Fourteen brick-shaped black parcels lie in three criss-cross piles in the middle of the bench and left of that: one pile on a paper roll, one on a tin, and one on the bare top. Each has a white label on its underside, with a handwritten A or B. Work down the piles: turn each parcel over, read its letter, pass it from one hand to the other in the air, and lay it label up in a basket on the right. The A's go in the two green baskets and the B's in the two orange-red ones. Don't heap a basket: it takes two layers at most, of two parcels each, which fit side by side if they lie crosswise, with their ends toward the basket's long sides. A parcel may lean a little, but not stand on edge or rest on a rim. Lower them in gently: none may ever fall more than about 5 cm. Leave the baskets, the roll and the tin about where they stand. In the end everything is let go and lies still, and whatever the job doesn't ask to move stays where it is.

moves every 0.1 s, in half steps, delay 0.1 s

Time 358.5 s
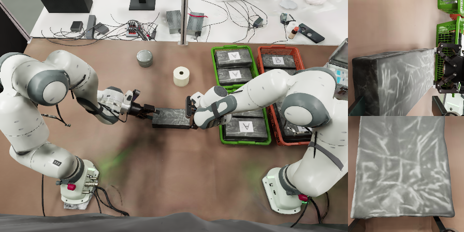C564 R523777376467594501504501600088e602630329 L475764378586551496551414497088e395622340

R484448521 L524448518
R485432523 L526428519
R486426524 L525422521
R485432523 L524428518
R486438529 L526434524
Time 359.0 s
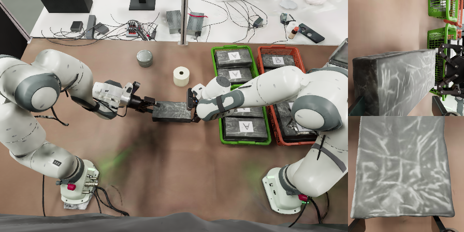C564 R525764382467594501504501600088e607625324 L477752384585552497552415497088e392617333

R487438536 L528434532
R491446545 L532442541
R490454550 L532450545
R491468557 L532464553
R493476562 L534472558
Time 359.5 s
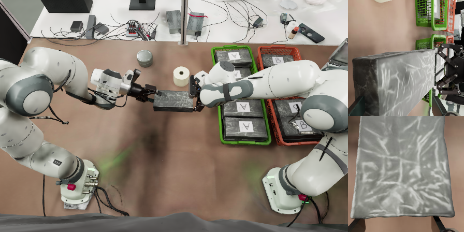C564 R527752393467595501504501600088e611622323 L480739395585552497552415497088e390615329

R492488567 L535484561
R492494567 L535490561
R493496565 L535492561
R495496566 L535492561
R492496567 L535492561
